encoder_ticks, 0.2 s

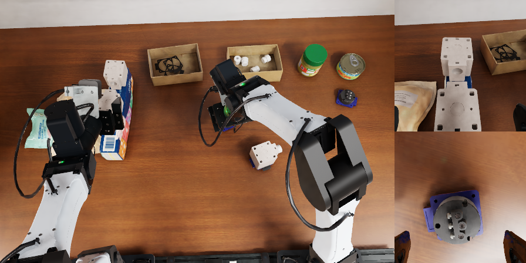R joints 28 119 83 -42 3 11, 390 -55 49, 22 6 -97, 27 -96 0, 74. L joints 7 75 36 8 11 7, 389 269 182, 87 -8 -49, -9 -100 1, 89. Camera 19 37 900, 36 0 -93, -3 -100 -1
2364,3401,2995,1574,2077,2174,74,2130,2900,2463,2138,2173,2126,89

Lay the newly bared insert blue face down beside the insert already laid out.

2362,3421,2996,1588,2075,2170,75,2130,2900,2463,2138,2173,2126,90
